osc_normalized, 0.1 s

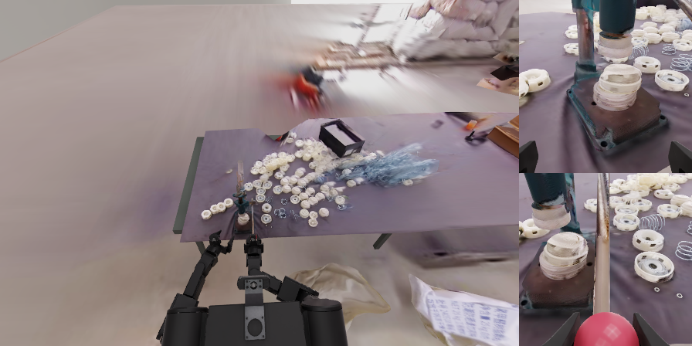R 482 0 105, 97 -1 -25, -1 -100 0, 34. L 501 152 96, 87 -47 -13, -48 -88 0, 83. Camera -122 -9 1235, 69 -3 -72, -4 -100 0

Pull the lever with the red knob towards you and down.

[-0.002, 0.003, -0.001, 0.000, 0.000, 0.000, 0.48, 0.000, 0.000, 0.000, 0.000, 0.000, 0.000, -0.67]
